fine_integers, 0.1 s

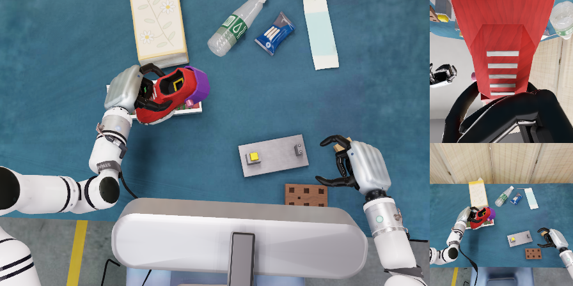R 350 -227 206, 14 88 -45, 99 -14 3, 65, tips -28 91 126, -41 143 140, -43 79 92, -54 79 74, -68 84 61. L 499 122 207, 24 -93 -29, 96 28 -9, 54, tips 34 86 126, 53 135 138, 49 78 87, 63 78 74, 72 83 55. Camera 209 1 1117, 19 1 -98, 3 -100 0
34963,-22678,20623,-16693,-14693,-10525,6546,-2793,9117,12633,-4093,14282,14022,-4274,7928,9248,-5429,7892,7420,-6841,8421,6140,49939,12181,20741,11392,16261,-9503,5420,3443,8561,12629,5329,13482,13787,4944,7803,8664,6330,7822,7394,7219,8349,5465

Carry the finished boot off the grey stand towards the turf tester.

34656,-26023,20750,-16971,-15761,-10873,7142,-2790,9130,12621,-4101,14199,14021,-4270,7926,9240,-5424,7891,7412,-6840,8421,6139,50706,12650,19255,12372,16863,-9041,3162,3451,8531,12651,5330,13466,13786,4944,7803,8664,6316,7817,7375,7219,8349,5465
